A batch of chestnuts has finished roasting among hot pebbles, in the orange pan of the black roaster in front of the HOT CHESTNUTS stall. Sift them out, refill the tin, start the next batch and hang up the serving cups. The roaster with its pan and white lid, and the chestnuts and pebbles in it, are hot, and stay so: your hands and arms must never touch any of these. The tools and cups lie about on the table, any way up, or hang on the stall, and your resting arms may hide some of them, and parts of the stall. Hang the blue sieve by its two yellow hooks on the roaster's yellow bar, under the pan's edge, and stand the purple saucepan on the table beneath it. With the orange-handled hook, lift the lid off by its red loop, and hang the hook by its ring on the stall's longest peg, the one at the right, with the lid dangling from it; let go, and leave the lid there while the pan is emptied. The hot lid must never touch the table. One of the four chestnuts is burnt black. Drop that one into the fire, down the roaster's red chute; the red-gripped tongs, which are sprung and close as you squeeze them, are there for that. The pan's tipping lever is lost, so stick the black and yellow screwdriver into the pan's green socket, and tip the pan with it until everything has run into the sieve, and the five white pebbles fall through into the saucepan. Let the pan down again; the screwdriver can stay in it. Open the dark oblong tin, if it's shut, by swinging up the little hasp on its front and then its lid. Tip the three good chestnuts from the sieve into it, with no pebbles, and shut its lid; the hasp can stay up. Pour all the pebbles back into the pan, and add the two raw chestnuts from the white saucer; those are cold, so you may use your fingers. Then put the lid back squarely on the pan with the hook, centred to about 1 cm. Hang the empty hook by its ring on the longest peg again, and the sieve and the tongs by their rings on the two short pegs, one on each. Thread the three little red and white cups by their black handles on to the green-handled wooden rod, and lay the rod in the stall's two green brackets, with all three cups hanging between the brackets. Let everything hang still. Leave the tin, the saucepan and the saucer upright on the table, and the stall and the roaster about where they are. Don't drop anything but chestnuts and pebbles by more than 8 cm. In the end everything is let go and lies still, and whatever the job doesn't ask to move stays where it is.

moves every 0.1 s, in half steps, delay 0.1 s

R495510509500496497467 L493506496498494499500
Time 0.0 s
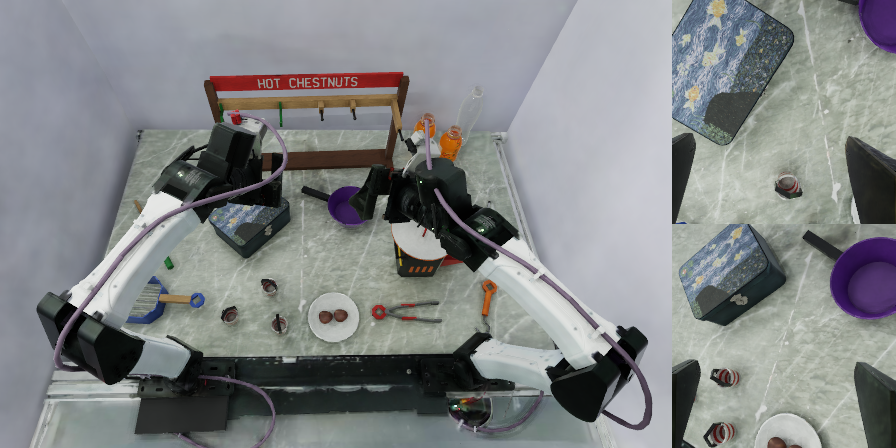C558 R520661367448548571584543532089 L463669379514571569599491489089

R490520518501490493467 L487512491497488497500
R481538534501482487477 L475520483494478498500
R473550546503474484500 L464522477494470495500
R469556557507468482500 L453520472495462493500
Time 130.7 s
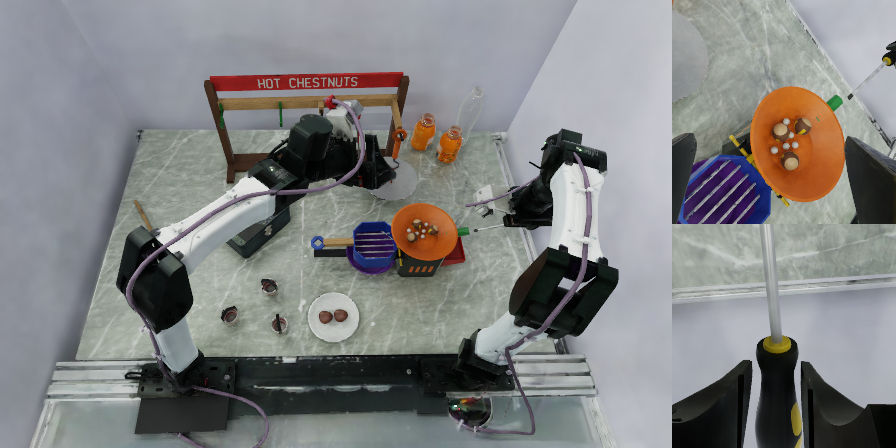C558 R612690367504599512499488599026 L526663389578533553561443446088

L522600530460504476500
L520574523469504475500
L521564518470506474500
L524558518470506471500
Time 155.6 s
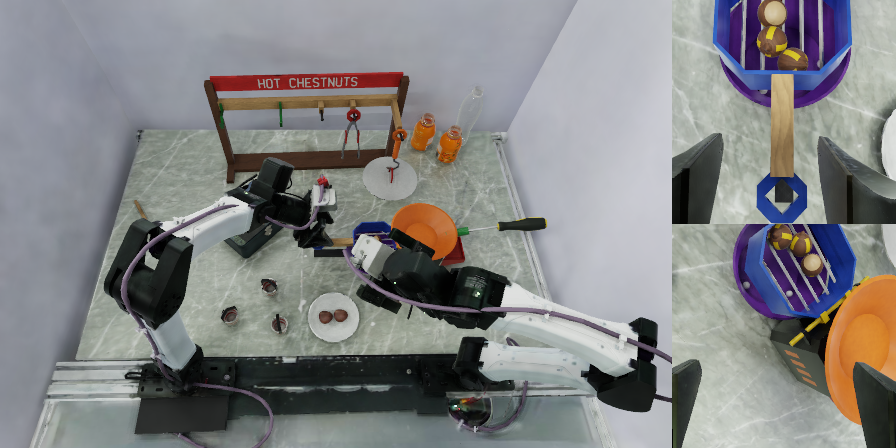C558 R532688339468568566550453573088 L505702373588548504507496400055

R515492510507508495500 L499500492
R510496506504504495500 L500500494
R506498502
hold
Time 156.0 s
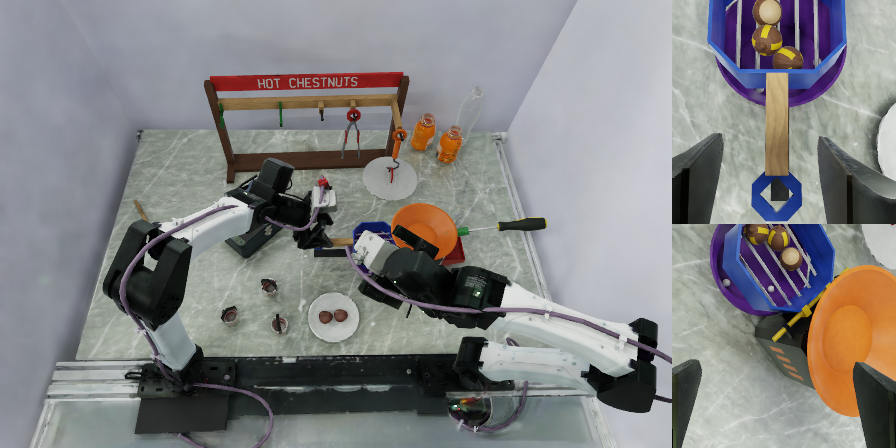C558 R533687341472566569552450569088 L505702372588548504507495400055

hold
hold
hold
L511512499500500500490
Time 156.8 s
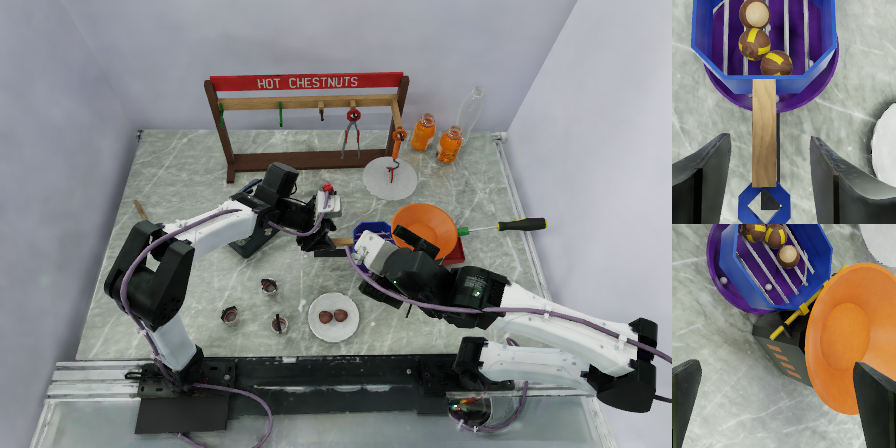C558 R534687341473566570552449569088 L508704370587549503506496400046

L549564516
L532548518498494499500
L520528517500494497500
R496498499 L511514518500494497500
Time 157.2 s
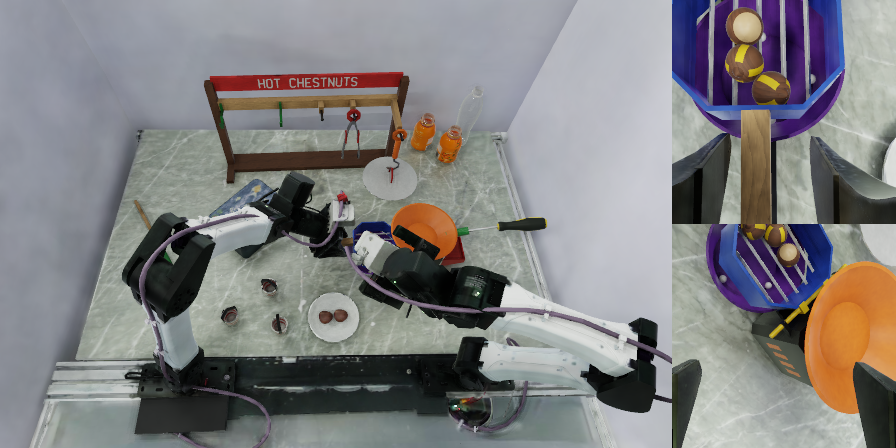C558 R534688341473567569551449569088 L514711369587550503506496400046

R497498500 L507510517
L505512512
R497496500 L505514512
R497496500 L505514510
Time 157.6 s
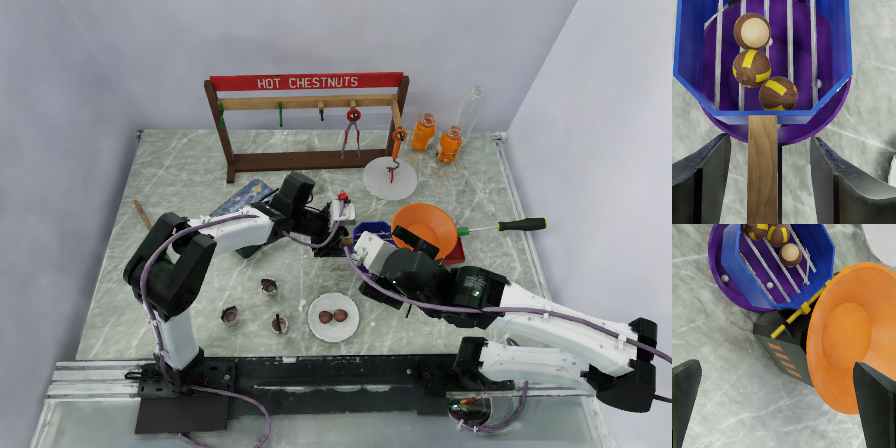C558 R534688341473567569551449569088 L515711370587549504507497400046

R499496502 L502512507497498500460
L500502506500500500460
L502496504501500498467
L502496501501500498485
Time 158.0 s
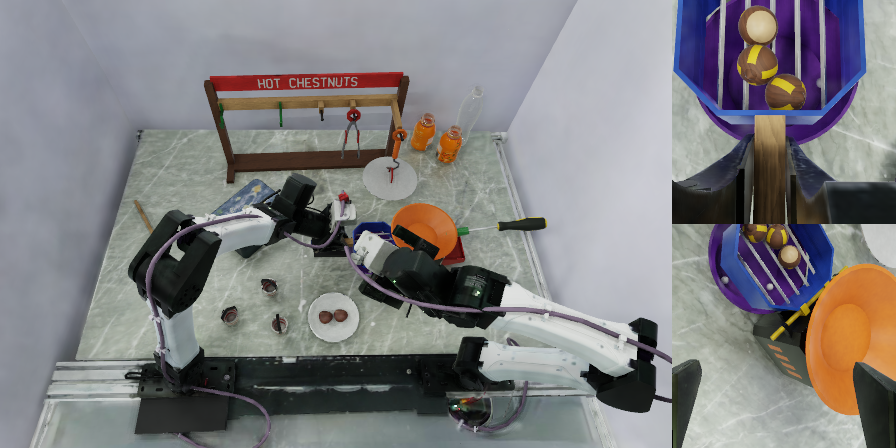C558 R534687341472567569551449569088 L515713371587549504508495400016

L502494501501502498485
L502496501501500498485
L502488501500500503490
L503482497502500507490
L501470498501500514490
L500458497501500520490
L500444497502500523490
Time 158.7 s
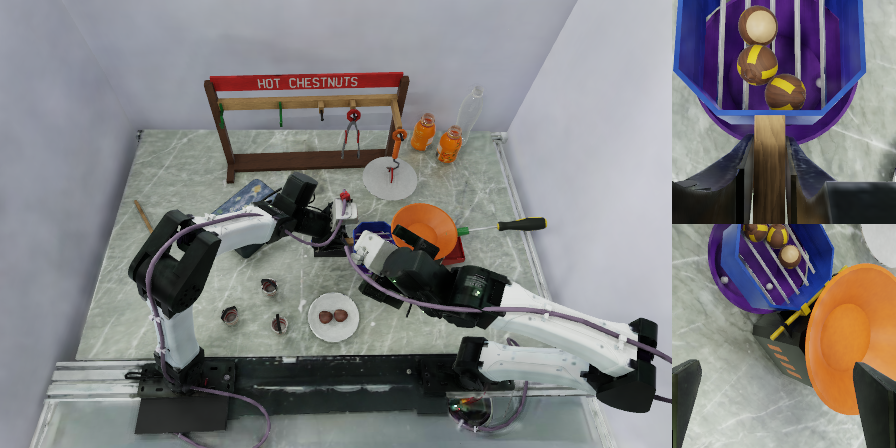C558 R534687341472567569551449569088 L516712371585552504508494401016

L498434496504500522490
L498442496505502515490
L500452494506502508490
L498464493506504502490
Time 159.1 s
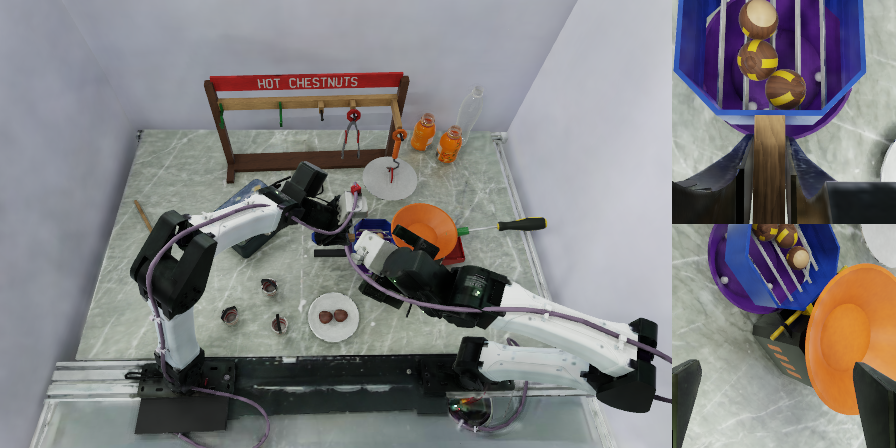C558 R534687341472567569551449569088 L516708372579561504510493401016

L500466494506504500490
L500464497507504498490
L501464498508504497490
L501466498508502497490
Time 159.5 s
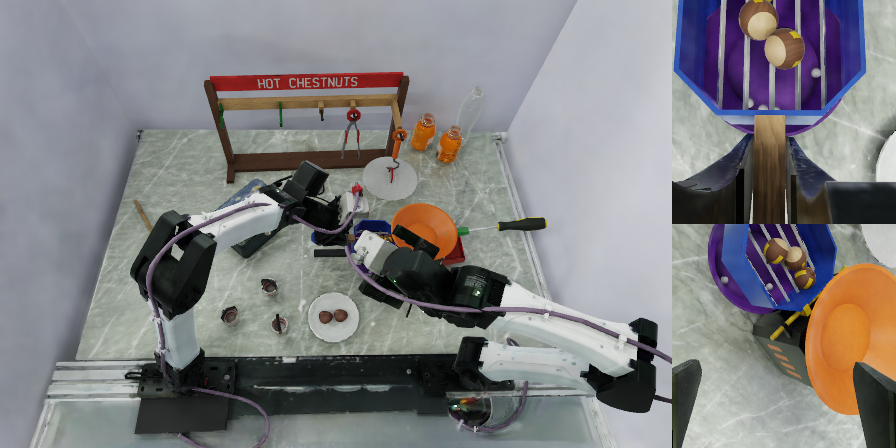C558 R534687341472567569551449569088 L516708371578562503510493401016

L500470500508502497490
L502478501
L503490503
L503502503
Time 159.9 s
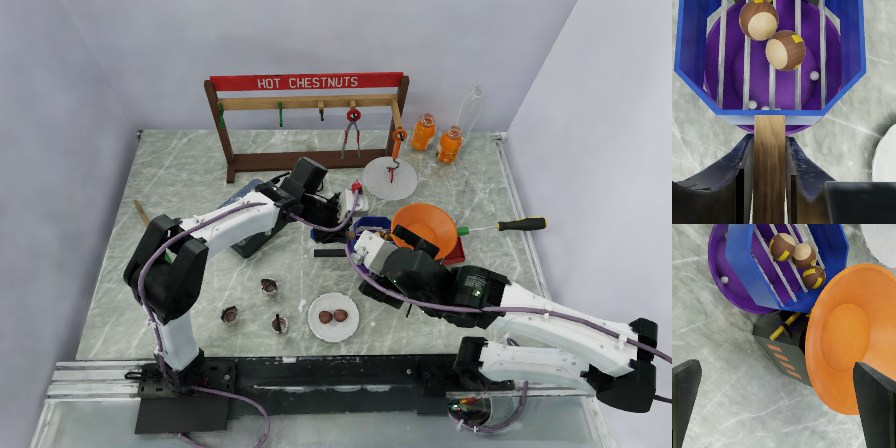C558 R534687341472567569551449569088 L515703371579561505509496400016

L505504504
L505504504
L505504504
L505504504
L505502504
L503502503
L503502503
L503502503
L503502503
L485502502
L467500501
L447498507499496502490
L429496505497492503490
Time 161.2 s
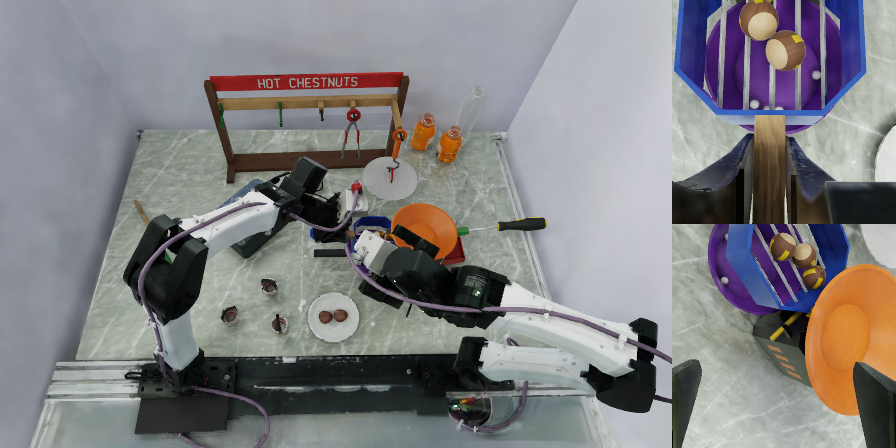C558 R534687341472567569551449569088 L515703371579561505508498400016

L422496514494482510490
L421496521491470516490
R488506505500500506460 L413496520490462521490
R474514512499500510460 L410496509486460522490
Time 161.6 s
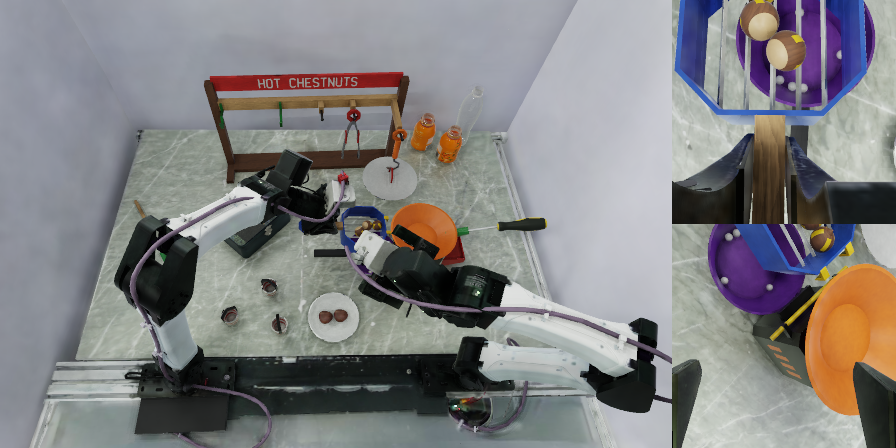C558 R534687341472567569551450569082 L507702376577562512515499401016

R452526525498498517465 L397486493486458517490
R438540531499498520492 L388480479487458512490
R448540523497496516495 L406490471486466509490
R439540524499494520500 L408506468484466510490
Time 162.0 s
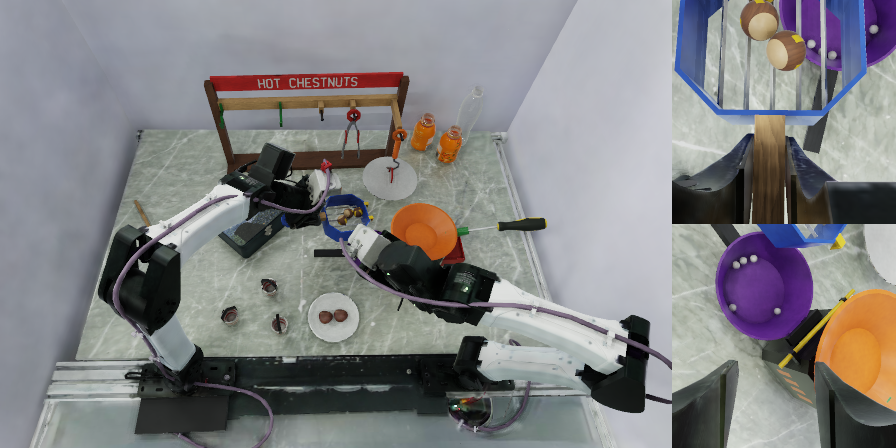C558 R528690345468565569555454569042 L496697379572565524532500405016

R431534530499494526500 L413518472482464508490
R427540535499494528500 L409526474481460510490
R420546537499494528500 L409520482484456510490
R416542536499494531500 L420510491486456507490
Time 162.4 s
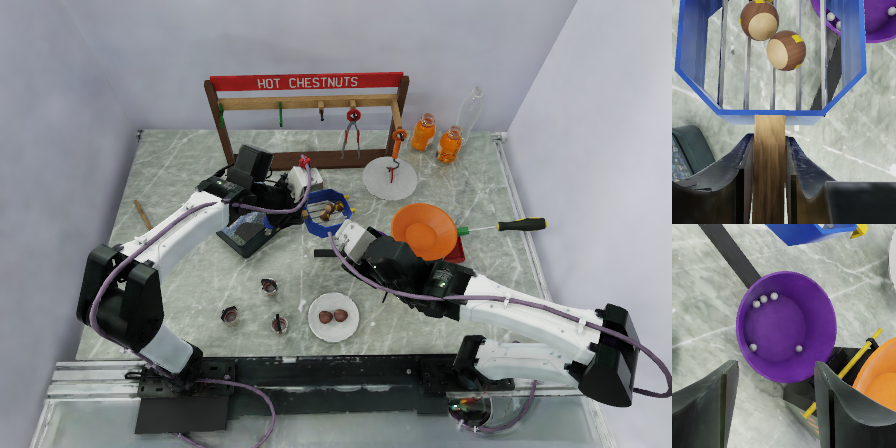C558 R519695349461562568558460570042 L486694379567566533545499411016

R412536537500494534500 L426512497488456505490
R411534539500496537500 L428516504486454507490
R412534537500496540500 L431518506486452507490
R413532536500496540500 L434514509489452506490
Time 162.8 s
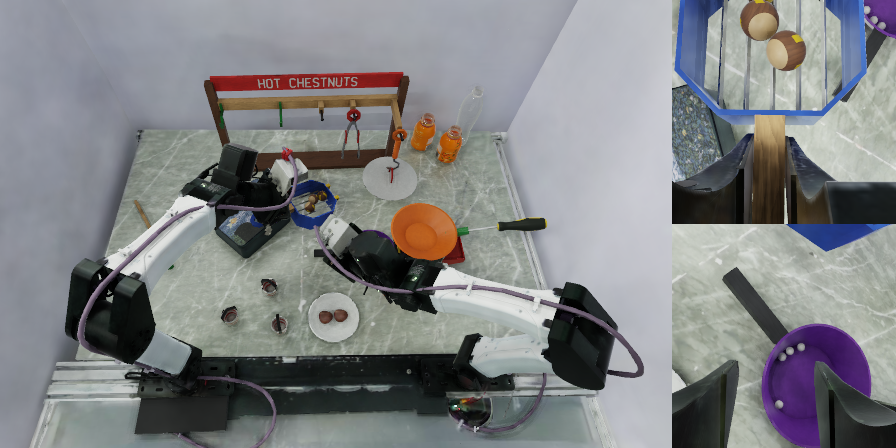C558 R507701355453558567561467572042 L478692381560567544560499420016

R413532536499496541500 L435510510490452505490
R415528537499496541500 L436506513493450505490
R416528536499496541500 L437504514493450505490
R413522536499494541500 L439502518495450503490
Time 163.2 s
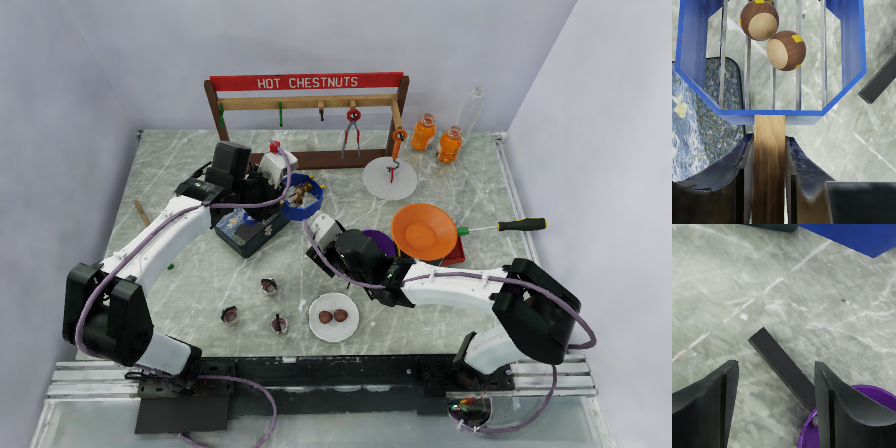C558 R494710362443551565564478573042 L471691385549569554575498434016

R411516539500494543500 L439500518495450503490
R406506540502494544500 L439494521497450503490
R404498543505496546500 L441488523499448502490
R402494542505496546500 L442484524502448501490
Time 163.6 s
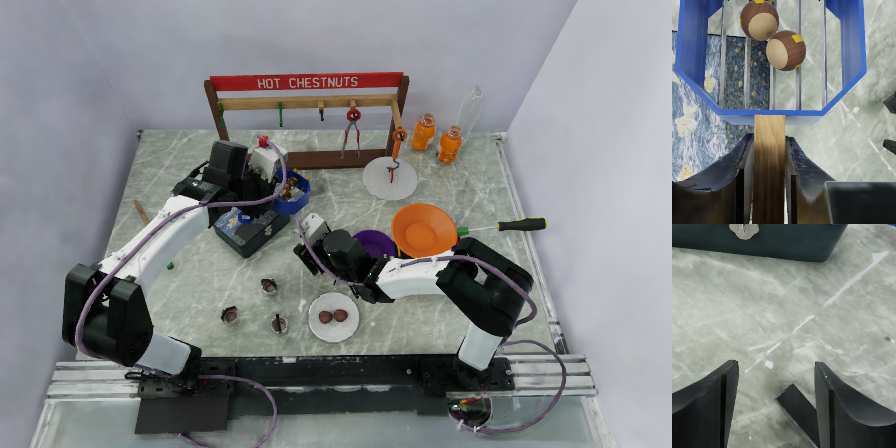C558 R485717367437546563565487575042 L466692387539570560585498447016

R409494540503496545500 L443482522502448501490
R416496538503496542500 L439484521500442500490
R422496535501496541500 L433482522500436500490
R442488524501496533500 L430486516499432502490
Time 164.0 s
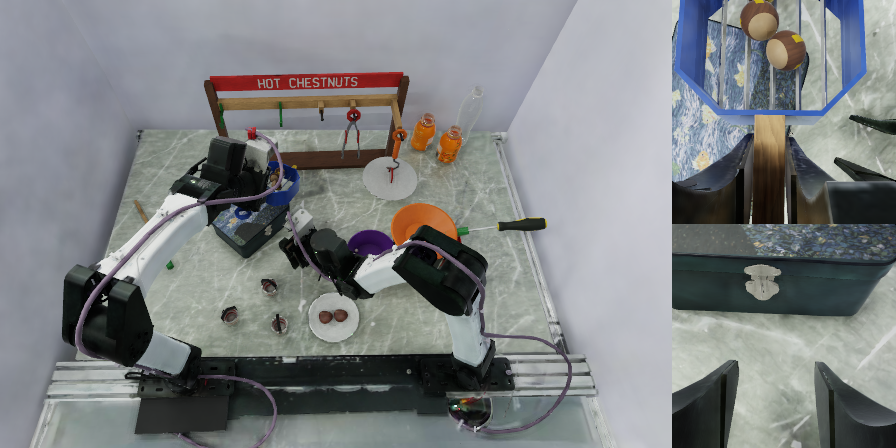C558 R473721373430535563566496575042 L461689390527569567593498465016

R464482511500496524500 L424492511497430503490
R482474503501498517500 L422502498493428505490
R489474501502498513500 L423508491492426506490
R492480501501498508500 L423510478492426506490
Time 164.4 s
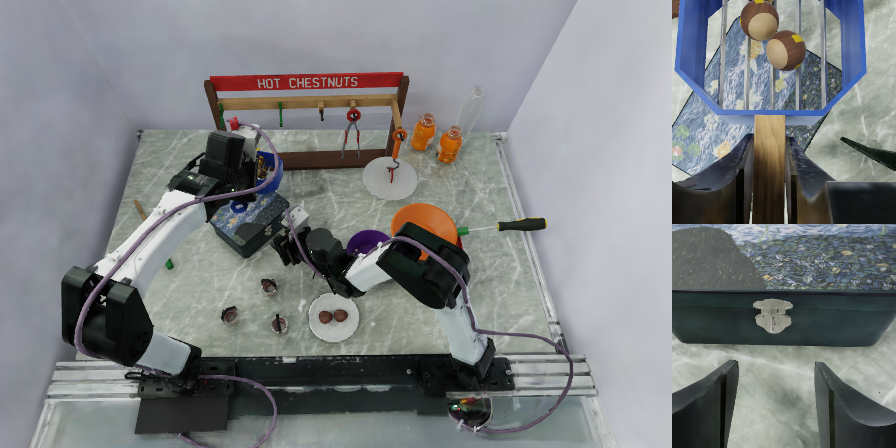C558 R468722376427529562565502576042 L453685393506568573600497495016

R493484499501498508500 L423512470492426506490
R494486500500498506500 L422512456492426509490
R494488500 L421508447494426510490
R497494500 L416498435497428513490
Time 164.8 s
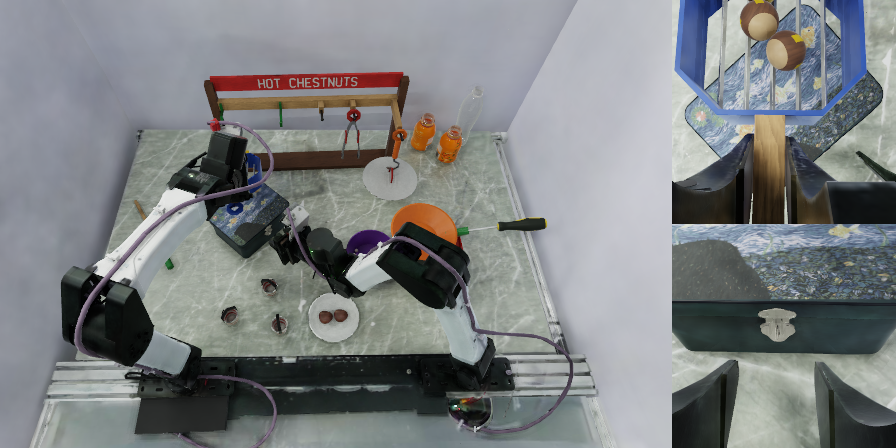C558 R467720375426527562565504576042 L446686390487570571598497520016

R500496500 L411490425498428514490
R500498500 L413482424502434515490
L414476425505440515490
L416470426508444515490
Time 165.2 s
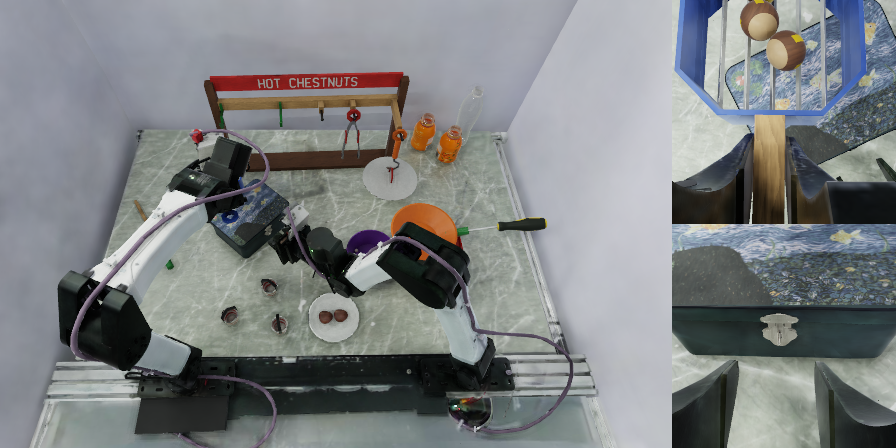C558 R467720375426526561564504576042 L439686383468570564589499545016

L414470425508444518490
L413468424508446518490
L416468426510450519490
L422470432510456519490
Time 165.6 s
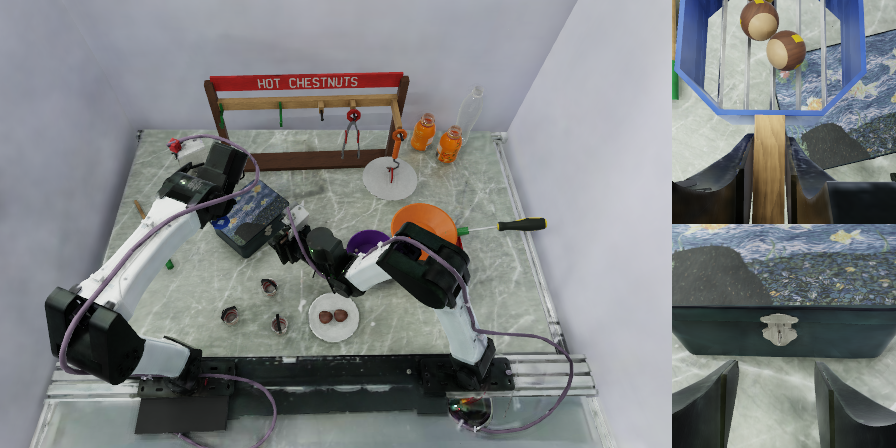C558 R467720375426526561564504576042 L431681375454567558577497564016

L428472440507462519490
L440480450504470520490
L444484454501474520490
L447484457501476520490
